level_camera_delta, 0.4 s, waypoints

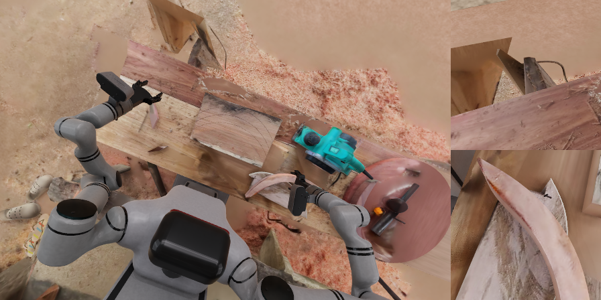R 287 834 -221, -16 99 4, 10 -2 99, 64. L -277 782 149, 36 81 47, 77 3 -64, 64. Camera 908, 0 99 -10, 100 0 0

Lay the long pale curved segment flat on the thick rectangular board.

R501525500500502500500
